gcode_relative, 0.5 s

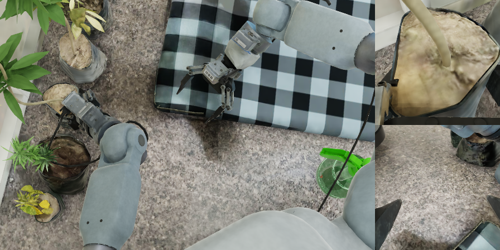R 379 -146 191, -22 82 -53, 96 26 0, 99. L 580 123 80, 74 30 -60, 37 -93 0, 70. Camera 115 4 1329, 20 -10 -97, -47 -88 0

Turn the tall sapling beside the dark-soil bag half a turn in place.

T1 G91 G1 X0.0 Y0.0 Z0.0 A0.0 B0.0 C0.0 S99.2
T2 G91 G1 X0.8 Y0.0 Z-3.3 A0.0 B0.0 C-0.1 S31.2
